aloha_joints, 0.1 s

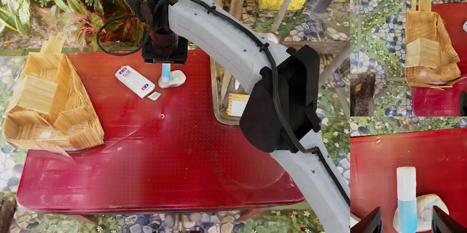R joints 38 154 151 -72 11 41, 464 16 63, 31 1 -95, -6 -100 -3, 48. L joints 14 77 98 -83 6 12, 277 360 318, 47 1 -88, 1 -100 -1, 98. Camera 45 1 568, 45 -1 -89, -2 -100 0
[0.239, 1.348, 1.711, -1.455, 0.096, 0.204, 1.00, 0.670, 2.690, 2.637, -1.261, 0.189, 0.711, 0.49]

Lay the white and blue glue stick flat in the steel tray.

[0.239, 1.348, 1.711, -1.455, 0.096, 0.204, 1.00, 0.673, 2.750, 2.646, -1.249, 0.184, 0.718, 0.49]
